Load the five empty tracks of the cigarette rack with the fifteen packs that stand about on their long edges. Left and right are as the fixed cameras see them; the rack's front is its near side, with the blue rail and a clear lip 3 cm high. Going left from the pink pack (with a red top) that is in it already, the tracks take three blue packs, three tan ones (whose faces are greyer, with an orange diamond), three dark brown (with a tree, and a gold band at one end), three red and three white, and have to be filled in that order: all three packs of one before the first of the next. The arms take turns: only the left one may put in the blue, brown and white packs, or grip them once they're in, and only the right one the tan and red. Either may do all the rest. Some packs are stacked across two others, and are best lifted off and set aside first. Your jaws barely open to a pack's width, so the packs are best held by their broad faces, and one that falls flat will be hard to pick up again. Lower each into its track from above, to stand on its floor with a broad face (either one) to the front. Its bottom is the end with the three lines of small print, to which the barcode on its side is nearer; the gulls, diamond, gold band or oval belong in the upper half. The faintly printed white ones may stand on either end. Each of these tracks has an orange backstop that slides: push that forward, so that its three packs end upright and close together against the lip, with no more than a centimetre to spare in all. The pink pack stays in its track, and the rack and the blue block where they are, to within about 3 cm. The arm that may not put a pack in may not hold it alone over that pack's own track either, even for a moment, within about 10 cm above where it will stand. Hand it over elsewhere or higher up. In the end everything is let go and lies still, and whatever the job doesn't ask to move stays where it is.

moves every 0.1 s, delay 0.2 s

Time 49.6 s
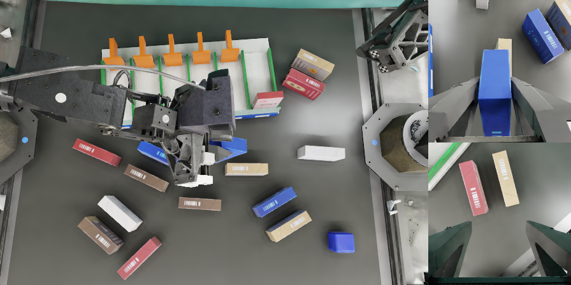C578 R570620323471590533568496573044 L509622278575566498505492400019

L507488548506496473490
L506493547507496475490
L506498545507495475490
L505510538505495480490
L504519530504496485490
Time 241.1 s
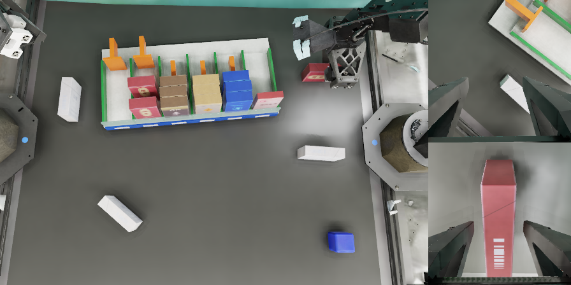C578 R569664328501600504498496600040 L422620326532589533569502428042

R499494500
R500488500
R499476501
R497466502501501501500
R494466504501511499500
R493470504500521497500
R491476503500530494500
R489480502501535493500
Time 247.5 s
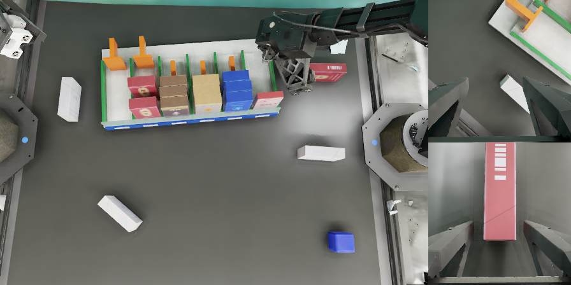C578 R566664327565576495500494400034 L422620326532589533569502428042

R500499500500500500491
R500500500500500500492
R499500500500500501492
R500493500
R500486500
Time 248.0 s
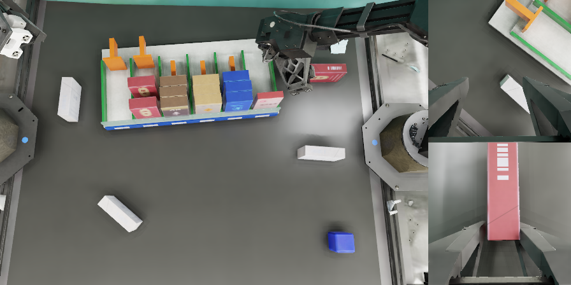C578 R566664327565576495500494400019 L422620326532589533569502428042

R494472500501500503490
R488460500502500506490
R467450500504499515490
R448444499505498523490
R433444497505497528490
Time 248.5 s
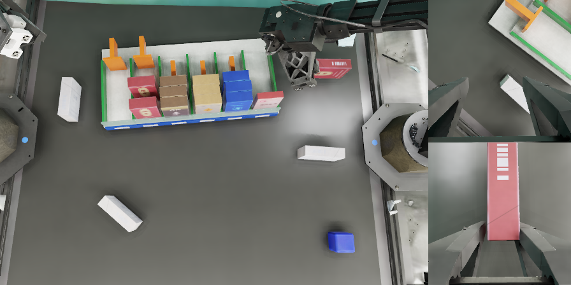C578 R564656327562578495499494400019 L422620326532589533569502428042

R427445496504496530490
R424449496502496530490
R421451496501496529490
R418454495501496529490
R417459495500495528490
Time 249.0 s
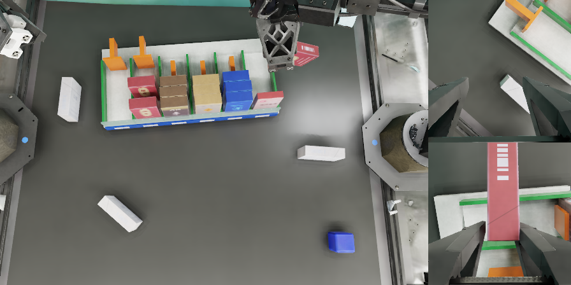C578 R536636326527596500502499400019 L422620326532589533569502428042

R415466493498495526490
R415469494497495525490
R414473493497495525490
R414476493497495526490
R414482492497495526490
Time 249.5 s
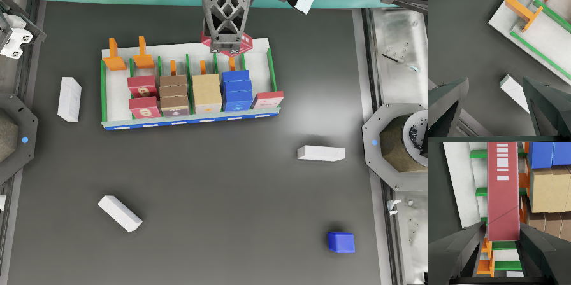C578 R501623325490599497506498400019 L422620326532589533569502428042

R416487491497495525490
R427495491497496522490
R437498490498496519490
R456504492499497514490
R471507492500497510490
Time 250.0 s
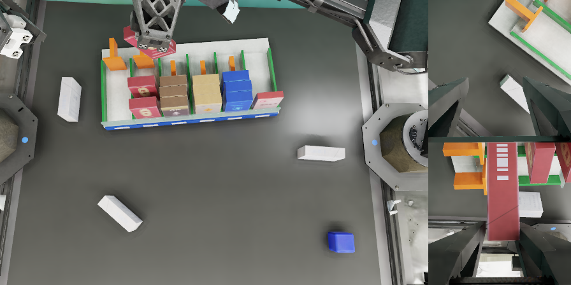C578 R467623324459591490511495401019 L422620326532589533569502428042

R484504494500498507490
R491503494501498505490
R495500494500498503490
R496493494500499503490
R496489494501499503490
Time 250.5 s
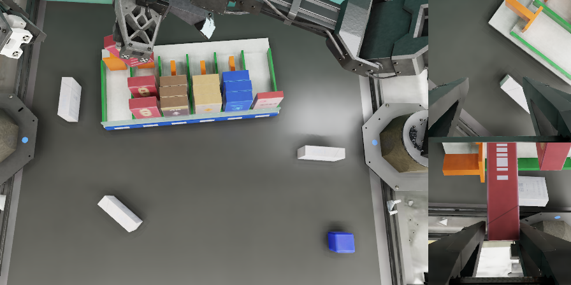C578 R459630323452587489513494401020 L422620326532589533569502428042

R496488495501499503490
R496488494501498503490
R496487494501499503490
R496488495501499503490
R497489496501499503490
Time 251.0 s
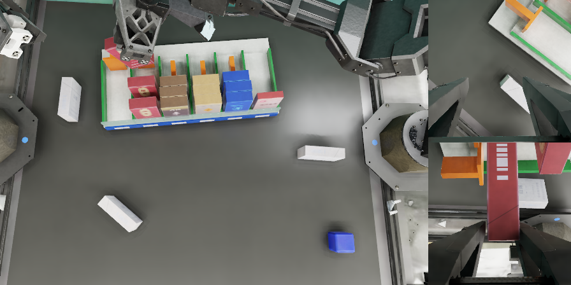C578 R459631323452587488513494401020 L422620326532589533569502428042

R498489499
R499490501
R500493501
R500495501
R501497500
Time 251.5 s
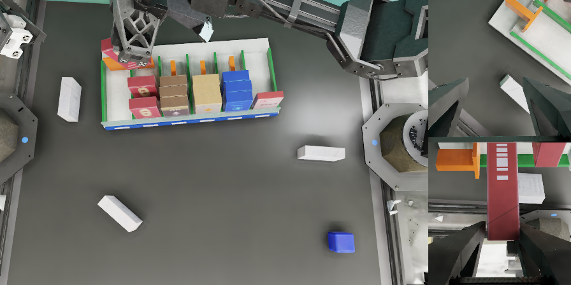C578 R458629322451586488515495401020 L422620326532589533569502428042

R501498500
hold
R501502501
R501503501
R501503501
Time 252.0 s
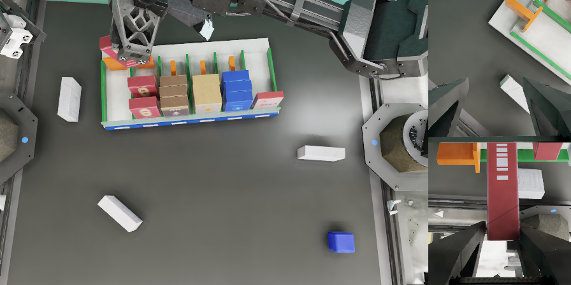C578 R458627321450586488515495401020 L422620326532589533569502428042

R500502500
R500502500
R500502500
R500502500
R500502500
R500502500
hold
R503511500499498500490
R506521500499497500490
R508526501
R508524504
R505520507
R503517509
R501513509
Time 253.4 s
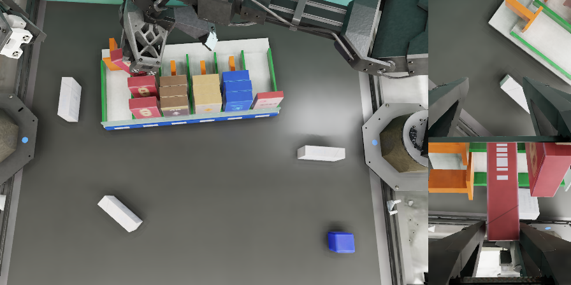C578 R460638321451586486518494402020 L422620326532589533569502428042

R500513508
R499514506
R497517503
R496519502
R495520501
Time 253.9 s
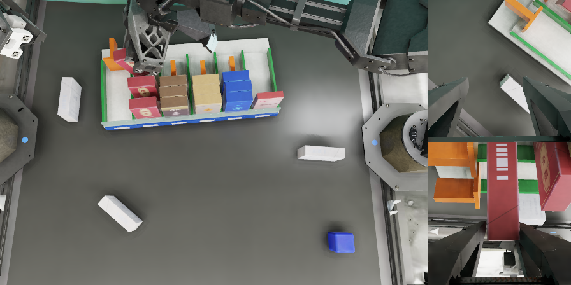C578 R460641323449585487518495402020 L422620326532589533569502428042

R496516501499500501490
R498513501499500504490
R504512501499500509490
R509508502498501515490
R513505503498502519490
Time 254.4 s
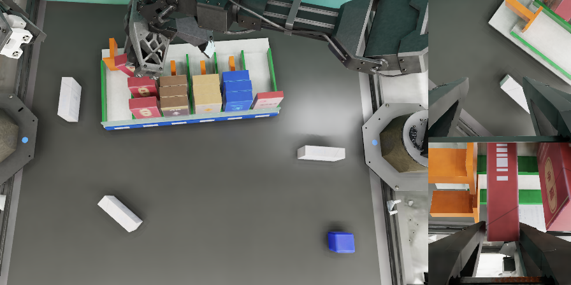C578 R459647323447583485519495402020 L422620326532589533569502428042

R514505503497502520490
R510504503497503513490
R505503504497504505490
R502502502498503501490
R502502502
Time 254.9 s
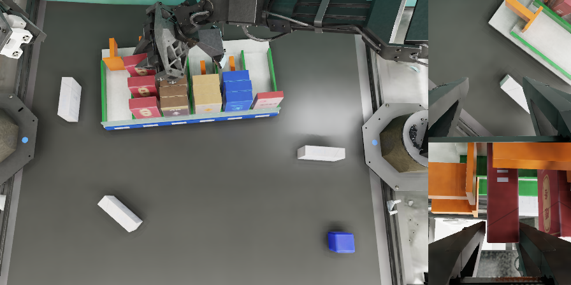C578 R462648323428568484520498402019 L422620326532589533569502428042

R502502502
R502503502
R501502502
R501502502
R501502502
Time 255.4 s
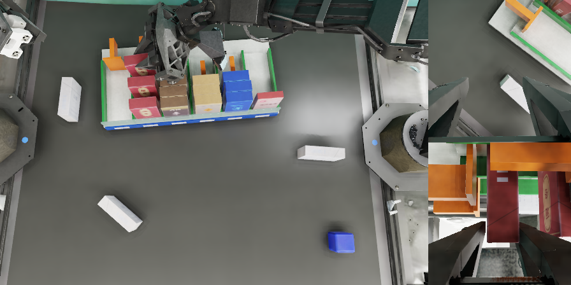C578 R462648323428567484519497402019 L422620326532589533569502428042

R501502502
R501502502
R501501502
R501501502
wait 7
R500500501500500500515
R501501501500500500515
R500500500499500500511
R498499495
R496498492
R496498494
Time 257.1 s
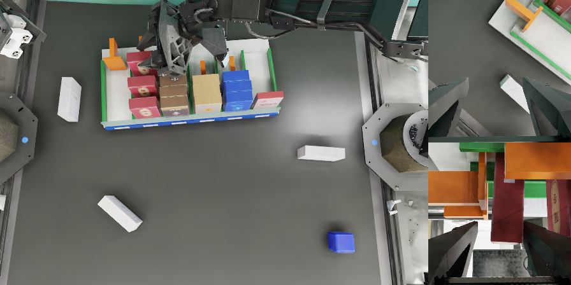C578 R464649325428568485517497402033 L422620326532589533569502428042

R497499495
R499493496
R501486497
R506474500501499500500 L503503502499501501500
R509462501 L506505503497503502500
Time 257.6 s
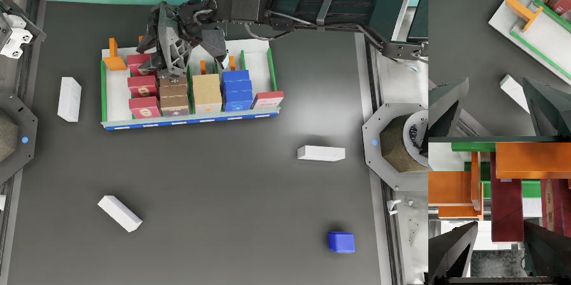C578 R464649324428568484518496402033 L422620326532589533569502428042

R522460502509493500500 L514510509495507505491
R534466502516486498500 L521512514493510506491
R550475503523479495500 L532519520490514506494
R560479505528475494500 L540523525488517505500
R565484503529473493510 L548527531488521502500
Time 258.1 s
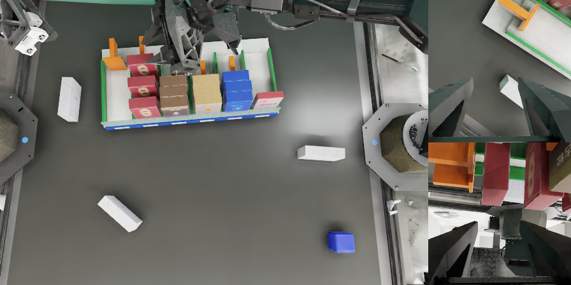C578 R472637322432571483531507405033 L427625330528593523561501421034

R566487502529472492510 L553529534488523499500
R566491502528471492506 L553531533491522496500
R567493501528470492500 L551531532493521493500
R567494502528469491500 L544530527496518491500
R567495501527469491500 L537529524497514491500
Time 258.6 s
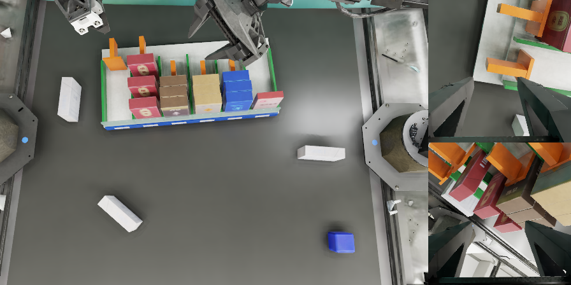C578 R498629323445583489570539440043 L448640343528596496531487406033

R566498501526469490500 L526526516499509493500
R567499502526469490500 L518524510500505494500
R567500502526469489500 L510516506501502496500
R568500501526470488500 L506508504501500497500
R568499501526470488500 L503500502
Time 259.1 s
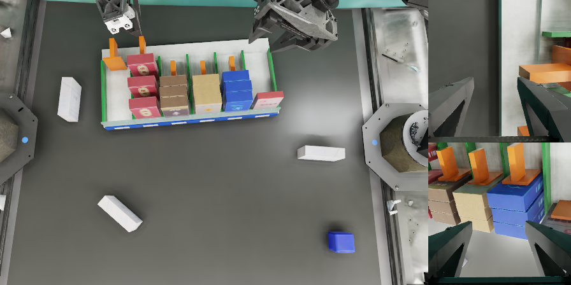C578 R524624323456590499589544495043 L460655350534593485512480403033

R568500501526470487500 L502495501
R565501501524473486500 L501493496
R562502501522476486500 L501493492
R551503502518482487500 L502493483
R542504502515486489500 L503491477
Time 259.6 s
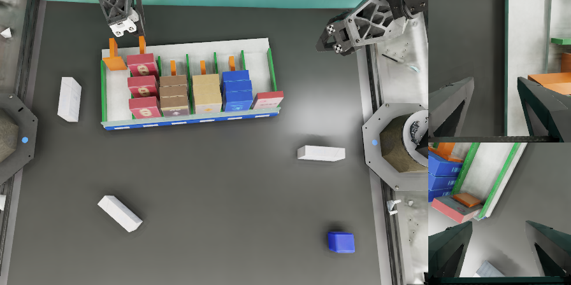C578 R554620323465591521580518557043 L461659351535593485512480403033

R528505502510491492500 L505490472
R520506502506495493500 L505490470
R511508503502498495500 L505490469
R505509503499500496500 L505490469
R502509503498501497500 L505490472
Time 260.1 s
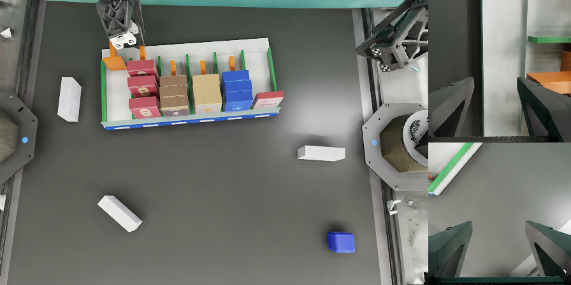C578 R568617323468589534568497573043 L461660344535593486513480403033

R501509503498501497500 L505490476
R501509503498501497500 L504491480
R501509503498501497500 L503491483
R500507503498500497500 L502492488
R500504502 L502492491
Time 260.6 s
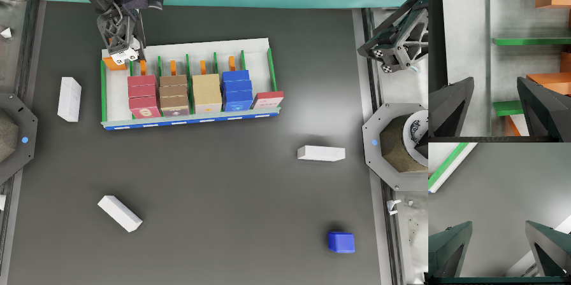C578 R569618323469589534568496573043 L462659336535593486513481403033

R500502501 L502492493
L501492493
L501492493
L502491493
L501494494
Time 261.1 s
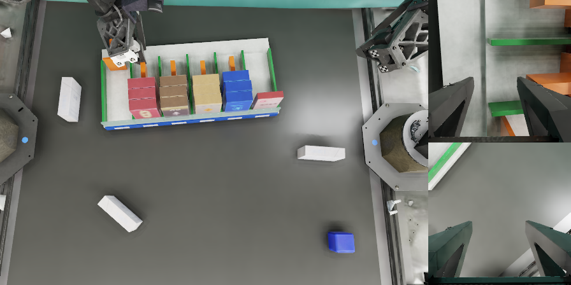C578 R569620323471590532568496573043 L462659335535593486513481403032

L501497496
L500499497
L501500497
hold
hold
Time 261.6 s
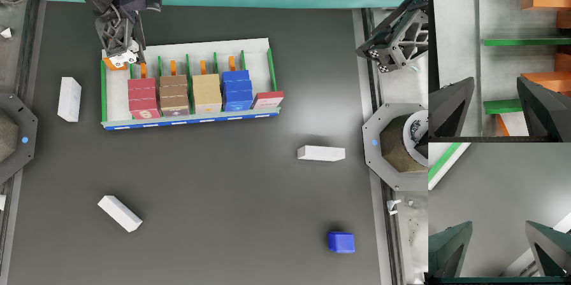C578 R569620323471590532568496573043 L463657334536592487512481403032

L500494501
L500488503
L496477506501502500500
L494469508502504499500
L478463504503512498500
L465461500504518497500
L448462494503526497511
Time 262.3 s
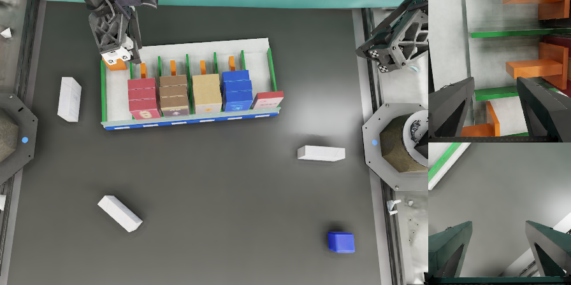C578 R569620323471590532568496573043 L461650331535592483506480402032

L437466487502533497511
L437474486499536496506
L442481486497536495500
L450490489492535493500
L456496490488535493500
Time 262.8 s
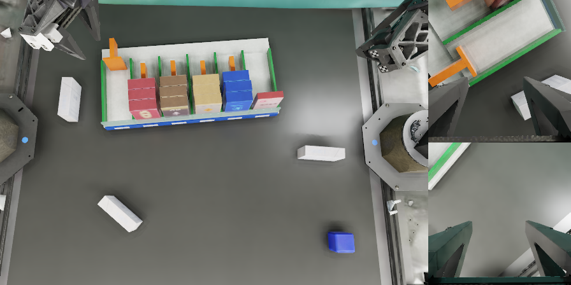C578 R569620323471590532568496573043 L441634325530590469456484411042

L464503493482534491500
L470508496478532490500
L478513501474529487500
L483516504472526486500
L489521506470523484500
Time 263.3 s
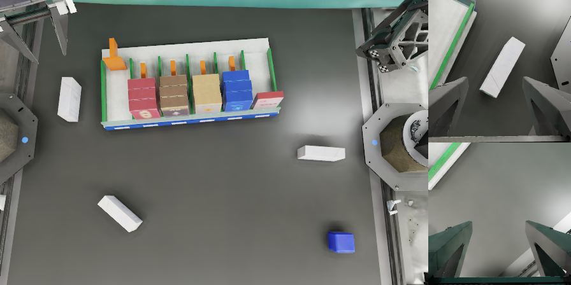C578 R569620323471590532568496573043 L427634317517575436413481454042

L493525507469521483500
L497528507474516485500
L499529507479511487500
L499524504488506493500
L498519501494502497500
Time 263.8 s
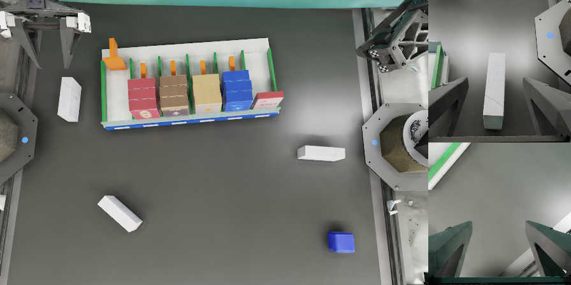C578 R569620323471590532568496573043 L424643316503539408400495494042

L498511501
L497506502
L497503502
L497502502
L497502502
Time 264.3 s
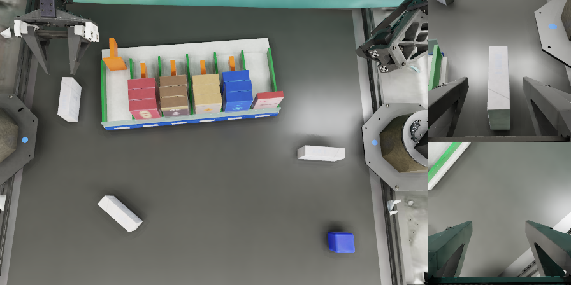C578 R569620323471590532568496573043 L425648315501533405400499498042

L497502502
L497502502
L498501502
L498500502
L499500502
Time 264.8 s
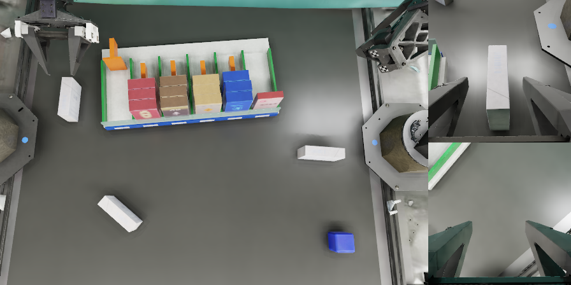C578 R569620323471590532568496573043 L425649315501532405400499498042

hold
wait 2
L500509501
L500518501
L500527497
L500530492
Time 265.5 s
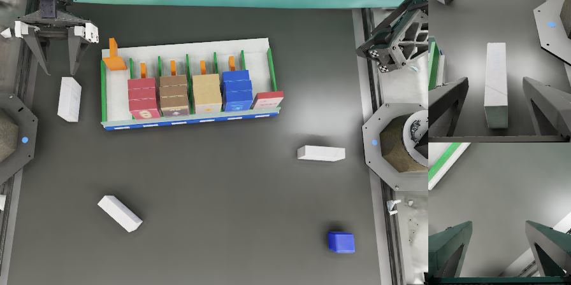C578 R569620323471590532568496573043 L424650316502531405400499498042

L499525491
L499518490
L499510492
L500504494
L500501494
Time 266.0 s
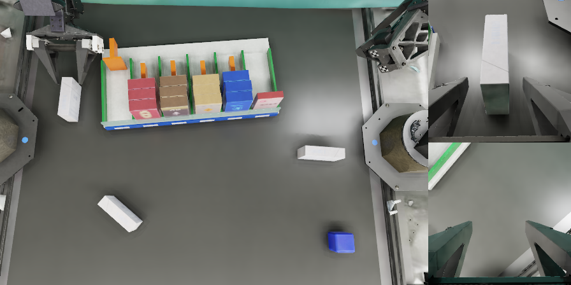C578 R569620323471590532568496573043 L424661315503533405400500497042

L500500495
L500500495
L499500495
L500500496
L500500497
hold
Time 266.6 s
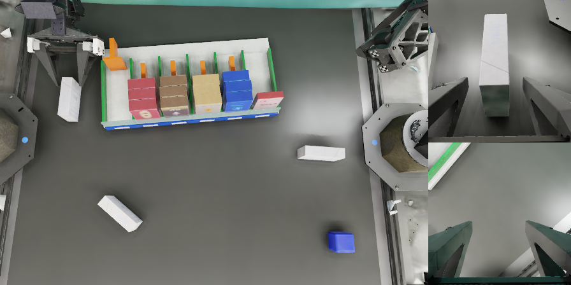C578 R569620323471590532568496573043 L424661314502532405400499497042

hold
hold
hold
L500500500500500500467
L500500501500500500467
L500500500500500500480
